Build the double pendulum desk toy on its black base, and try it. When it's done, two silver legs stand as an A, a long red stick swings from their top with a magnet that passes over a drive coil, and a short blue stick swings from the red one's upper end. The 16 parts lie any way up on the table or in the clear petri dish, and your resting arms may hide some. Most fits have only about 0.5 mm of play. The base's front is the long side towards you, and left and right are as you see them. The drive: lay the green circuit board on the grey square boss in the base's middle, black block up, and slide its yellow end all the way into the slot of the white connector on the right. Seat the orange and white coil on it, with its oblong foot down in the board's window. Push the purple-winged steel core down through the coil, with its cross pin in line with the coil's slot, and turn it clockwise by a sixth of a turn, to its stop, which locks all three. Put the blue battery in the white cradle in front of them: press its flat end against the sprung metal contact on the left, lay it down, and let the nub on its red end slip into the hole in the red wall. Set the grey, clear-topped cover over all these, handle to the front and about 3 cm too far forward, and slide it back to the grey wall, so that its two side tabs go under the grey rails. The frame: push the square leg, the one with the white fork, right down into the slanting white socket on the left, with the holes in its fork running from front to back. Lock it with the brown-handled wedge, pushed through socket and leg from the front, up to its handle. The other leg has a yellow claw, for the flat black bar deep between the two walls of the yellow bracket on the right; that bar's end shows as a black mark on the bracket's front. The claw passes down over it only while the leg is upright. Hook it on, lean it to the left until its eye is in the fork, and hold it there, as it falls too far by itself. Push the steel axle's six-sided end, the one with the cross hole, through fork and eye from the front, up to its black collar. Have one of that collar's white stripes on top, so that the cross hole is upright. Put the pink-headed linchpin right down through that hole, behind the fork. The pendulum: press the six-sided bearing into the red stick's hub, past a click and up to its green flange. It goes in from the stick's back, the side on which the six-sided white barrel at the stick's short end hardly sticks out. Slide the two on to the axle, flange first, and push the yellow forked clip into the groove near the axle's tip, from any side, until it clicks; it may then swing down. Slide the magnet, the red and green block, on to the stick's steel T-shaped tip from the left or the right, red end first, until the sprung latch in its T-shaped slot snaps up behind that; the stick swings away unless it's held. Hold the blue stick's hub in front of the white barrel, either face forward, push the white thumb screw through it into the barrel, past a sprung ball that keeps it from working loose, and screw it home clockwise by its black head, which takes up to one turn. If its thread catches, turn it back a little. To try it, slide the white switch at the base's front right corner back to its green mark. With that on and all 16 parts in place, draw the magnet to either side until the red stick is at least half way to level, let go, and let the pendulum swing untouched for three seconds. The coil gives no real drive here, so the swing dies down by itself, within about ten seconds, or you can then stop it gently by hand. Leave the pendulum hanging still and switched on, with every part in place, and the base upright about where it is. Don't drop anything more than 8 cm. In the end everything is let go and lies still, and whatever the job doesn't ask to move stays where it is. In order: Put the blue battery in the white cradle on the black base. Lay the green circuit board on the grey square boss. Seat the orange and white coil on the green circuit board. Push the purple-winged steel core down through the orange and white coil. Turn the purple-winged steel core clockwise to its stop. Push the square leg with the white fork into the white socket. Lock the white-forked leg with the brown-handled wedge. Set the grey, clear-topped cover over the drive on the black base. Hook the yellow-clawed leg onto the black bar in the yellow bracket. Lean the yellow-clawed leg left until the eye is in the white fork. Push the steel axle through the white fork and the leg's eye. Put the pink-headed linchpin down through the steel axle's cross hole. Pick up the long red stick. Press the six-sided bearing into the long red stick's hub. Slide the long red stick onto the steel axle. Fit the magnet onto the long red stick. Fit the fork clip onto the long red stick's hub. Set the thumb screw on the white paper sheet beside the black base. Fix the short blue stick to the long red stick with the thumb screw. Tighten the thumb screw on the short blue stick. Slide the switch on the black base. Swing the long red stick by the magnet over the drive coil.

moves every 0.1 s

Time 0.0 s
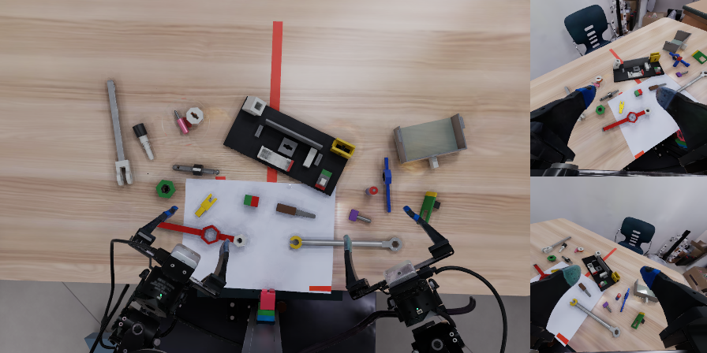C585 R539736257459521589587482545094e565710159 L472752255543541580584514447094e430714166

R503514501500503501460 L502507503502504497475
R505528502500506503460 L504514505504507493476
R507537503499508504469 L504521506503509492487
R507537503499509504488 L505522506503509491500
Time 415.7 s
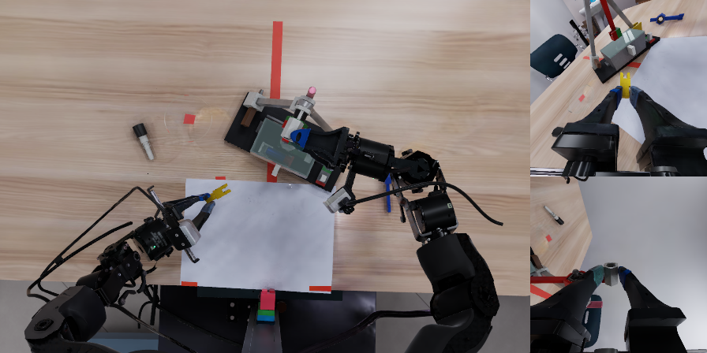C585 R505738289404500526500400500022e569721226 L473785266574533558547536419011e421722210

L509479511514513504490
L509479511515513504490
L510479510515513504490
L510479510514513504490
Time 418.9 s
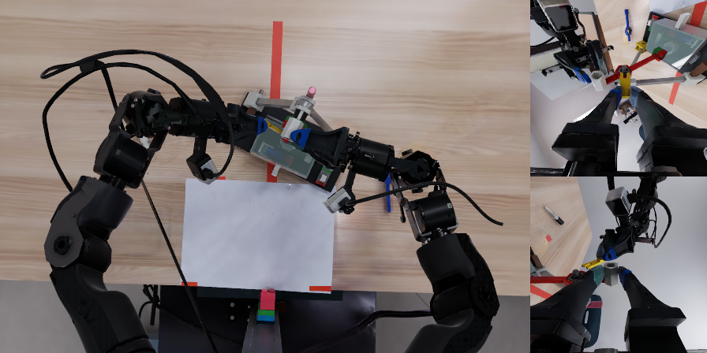C585 R505738289404500526500400500022e568721226 L497745294583555500447581526012e434707245

L501499497
L501499496
L501499496
L501499495
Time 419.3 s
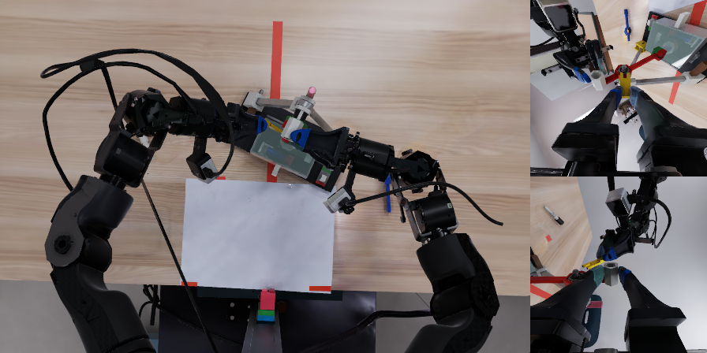C585 R505738289404500527500400500022e568721226 L497745295583556499446580526012e434707245

L501499495
L500500498
L501499498
hold
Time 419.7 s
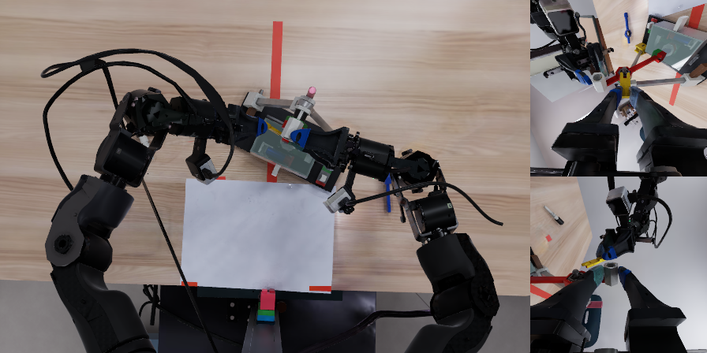C585 R505738289404500527500400500022e568721226 L497745294583556497447580527012e435707245

hold
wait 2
R500500499 L502502501
L504504502499500499490
R499501498 L506504503
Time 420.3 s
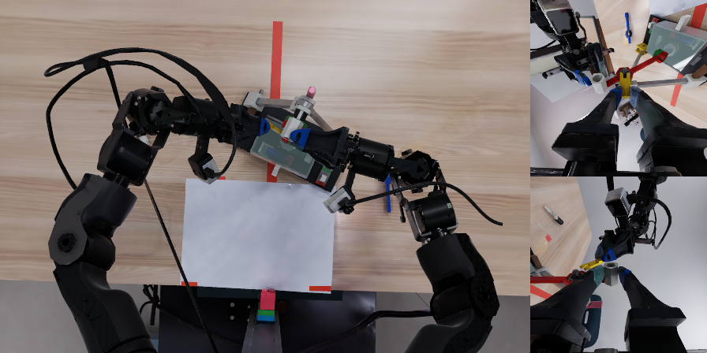C585 R505738289404500527500400500022e568721226 L498746294583555497447581526012e436707246

R499501498 L505505502
R499501498 L502503501
R499501497
R499501498
